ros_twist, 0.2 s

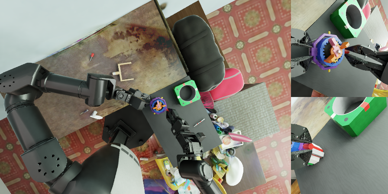R 389 -43 87, 18 54 -82, -90 -26 -36, 13. L 351 83 87, 21 -68 -70, -96 -30 0, 20. Camera 416 173 819, -8 -7 -99, 66 -75 0

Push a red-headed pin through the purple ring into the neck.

right_twist: {linear: {x: 0.010, y: -0.017, z: -0.003}, angular: {x: -0.03, y: 0.01, z: -0.05}}
right_gripper: {position: 0.000}
left_twist: {linear: {x: -0.001, y: 0.006, z: 0.001}, angular: {x: 0.00, y: 0.03, z: -0.02}}
left_gripper: {position: 0.035}
